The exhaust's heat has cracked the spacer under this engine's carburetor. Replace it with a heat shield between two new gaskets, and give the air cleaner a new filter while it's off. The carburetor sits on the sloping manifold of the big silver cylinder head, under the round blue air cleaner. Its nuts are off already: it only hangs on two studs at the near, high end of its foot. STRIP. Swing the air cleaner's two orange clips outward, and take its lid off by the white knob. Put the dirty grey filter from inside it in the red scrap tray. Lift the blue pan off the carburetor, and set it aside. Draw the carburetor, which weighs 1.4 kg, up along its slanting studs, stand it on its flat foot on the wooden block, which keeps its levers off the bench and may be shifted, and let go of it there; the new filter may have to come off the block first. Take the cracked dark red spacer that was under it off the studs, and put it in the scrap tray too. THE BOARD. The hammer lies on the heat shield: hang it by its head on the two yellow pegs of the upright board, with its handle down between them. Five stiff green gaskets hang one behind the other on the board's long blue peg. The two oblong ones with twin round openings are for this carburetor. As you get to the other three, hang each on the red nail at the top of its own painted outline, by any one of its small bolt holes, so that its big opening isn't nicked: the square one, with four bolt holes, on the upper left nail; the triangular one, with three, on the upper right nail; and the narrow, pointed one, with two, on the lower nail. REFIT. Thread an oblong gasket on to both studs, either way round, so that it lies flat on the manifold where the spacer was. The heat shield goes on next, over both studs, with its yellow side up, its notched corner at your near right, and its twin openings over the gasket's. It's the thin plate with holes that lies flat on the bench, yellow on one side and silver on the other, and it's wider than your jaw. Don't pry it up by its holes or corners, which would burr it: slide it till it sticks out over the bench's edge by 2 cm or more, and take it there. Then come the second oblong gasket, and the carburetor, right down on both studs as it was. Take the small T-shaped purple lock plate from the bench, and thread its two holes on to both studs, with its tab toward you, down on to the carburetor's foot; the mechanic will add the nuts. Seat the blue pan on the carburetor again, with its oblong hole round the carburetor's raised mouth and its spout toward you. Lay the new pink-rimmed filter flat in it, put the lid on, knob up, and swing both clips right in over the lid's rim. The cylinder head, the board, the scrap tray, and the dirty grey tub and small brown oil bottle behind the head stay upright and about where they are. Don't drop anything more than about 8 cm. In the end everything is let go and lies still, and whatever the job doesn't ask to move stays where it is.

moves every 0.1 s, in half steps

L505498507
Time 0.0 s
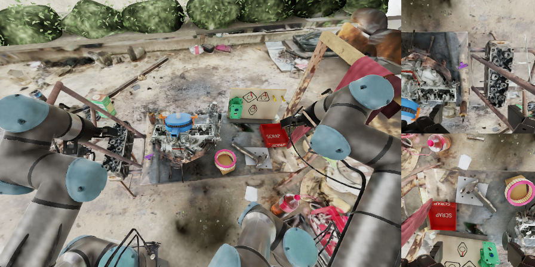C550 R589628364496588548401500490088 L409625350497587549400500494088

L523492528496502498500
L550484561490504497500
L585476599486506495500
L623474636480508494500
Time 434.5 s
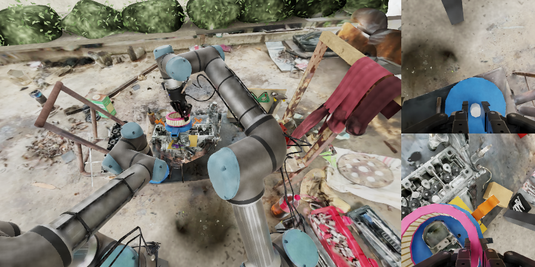C550 R481652396519596480573473437015 L433703357501600500403500526020

R501510494
R501508494
R501508494
R501506494
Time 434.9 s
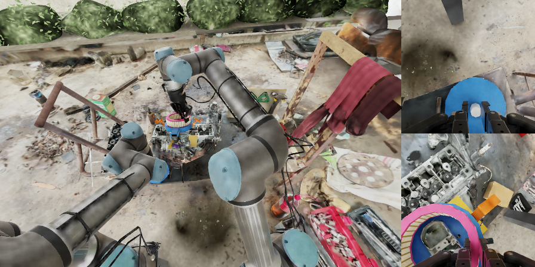C550 R481653396519596480573473437015 L433703357501600500403500526020

R501506494
R499506494
R498504496
R498504496
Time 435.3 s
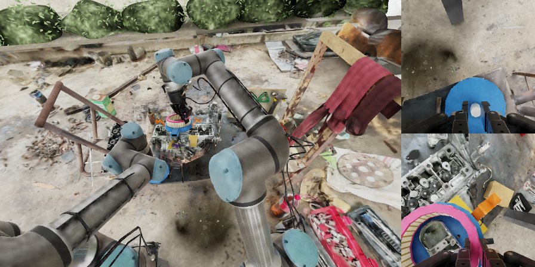C550 R481654395519596480573473437015 L433703357501600500403500526020

R498504496
R500504496
R500504496
R500504496
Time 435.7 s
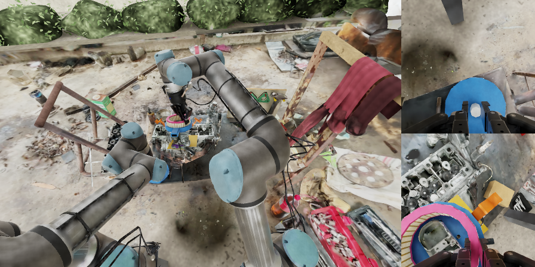C550 R481655395519596480573473437015 L433703357501600500403500526020

R500504496
R500504496
R500502496
hold
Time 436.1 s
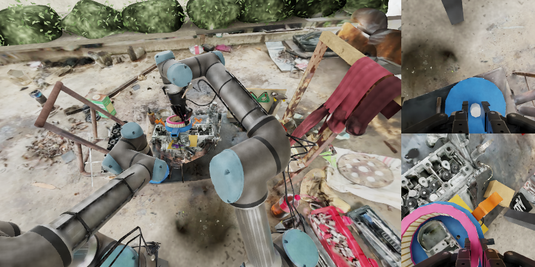C550 R481656395519596480573473437015 L433703357501600500403500526020

hold
hold
hold
hold
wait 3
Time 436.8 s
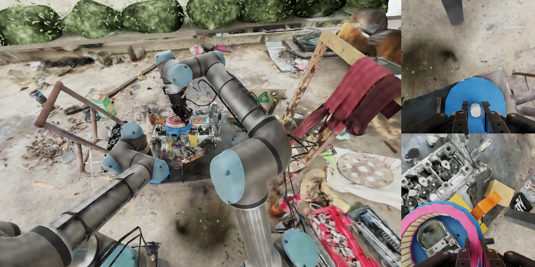C550 R481656394518596480573473437015 L433703357501600500403500526020

hold
R500502500500500500514
R500502500500500500510
R500502500500500500510
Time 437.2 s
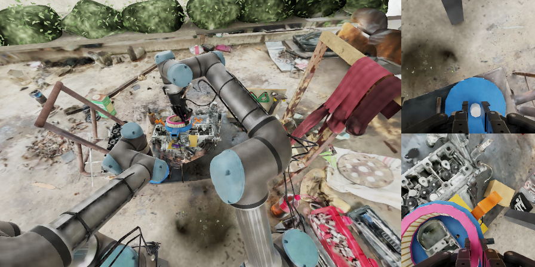C550 R481656394518596480573473437019 L433703357501600500403500526020

R500500500500500500510
hold
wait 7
R500490504
R499482508
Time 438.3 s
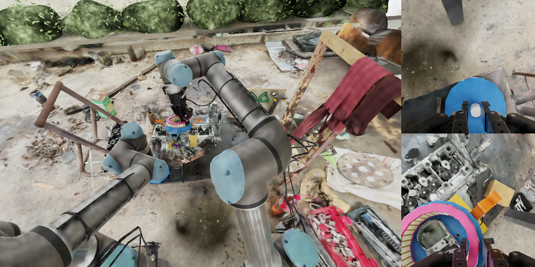C550 R481655394518596480573473437025 L433703357501600500403500526020

R499472514
R498468518
R498470518
R500468518
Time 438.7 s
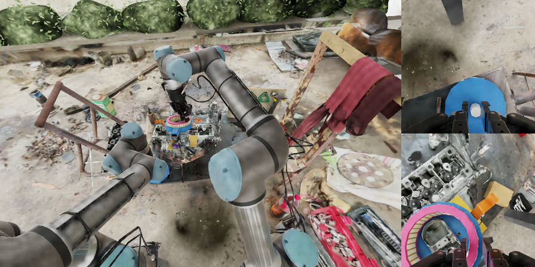C550 R480651396518596481573473437025 L433703357501600500403500526020

R500468518
R501476514
R501484510
R501494506
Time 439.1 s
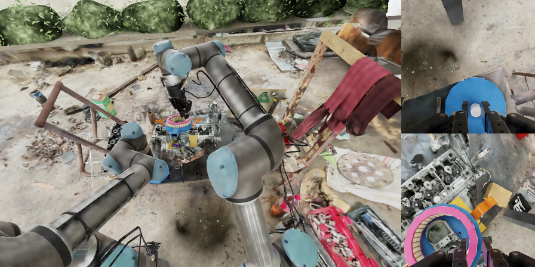C550 R480647397518596481573473437025 L433703357501600500403500526020

R502500504
R502502504
R502504502
R502504502
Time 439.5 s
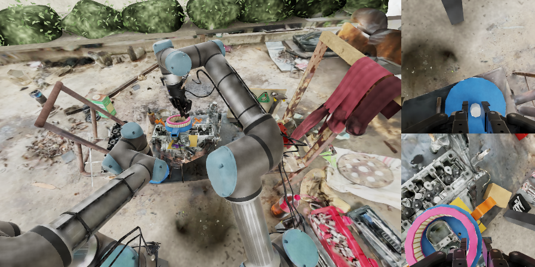C550 R480647398518596480573473437025 L433703357501600500403500526020

hold
hold
hold
hold
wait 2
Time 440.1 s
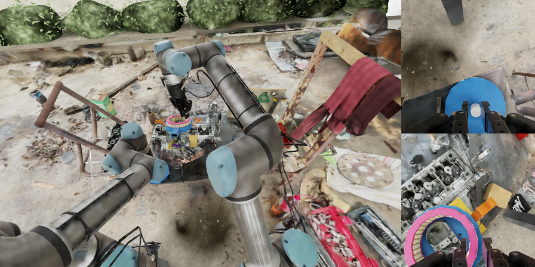C550 R481648398519596480573473437025 L433703357501600500403500526020

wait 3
R510492503502504500500
R539478512506516503500
R584456522510536505500
R642432532515562510500
R698410533521588514500
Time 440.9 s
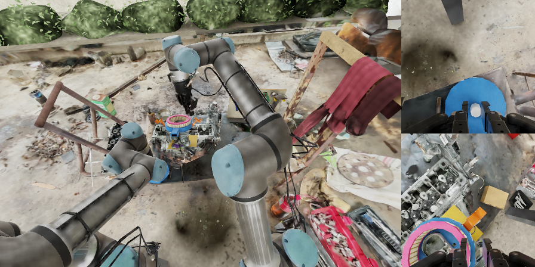C550 R489643400514597481565477427025 L433703357501600500403500526020

R749394524524610518500
R706414514521592516500
R731410496522606518500
R752412470526620521500
